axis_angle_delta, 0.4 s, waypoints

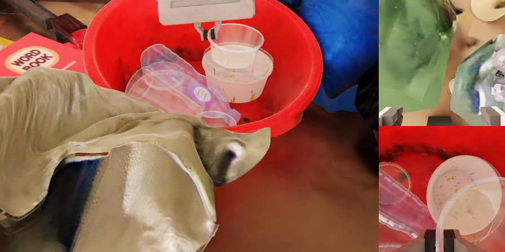R 606 -825 191, -16 1 -99, -87 -47 14, 7. L 337 454 464, 4 -2 -100, 2 -100 3, 77. Camera 153 -4 781, 38 -63 -68, -85 -53 1

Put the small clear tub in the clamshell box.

right position: 0.7 -1.8 -3.1; rotation: -0.22 0.08 0.97 7.7; gripper: 0.3
left position: 0.0 0.0 0.0; gripper: 7.8
